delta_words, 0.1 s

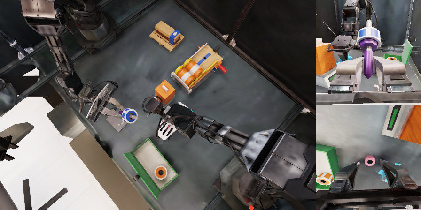R 49 778 146, 0 100 0, 61 0 79, 62. L -135 677 175, 88 -10 -47, -47 0 -88, 14. Camera 793, -1 96 29, 100 1 0

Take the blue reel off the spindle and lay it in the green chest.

R left 2 up 43 tipaway 0 open 1 L tipaway 0 close 14
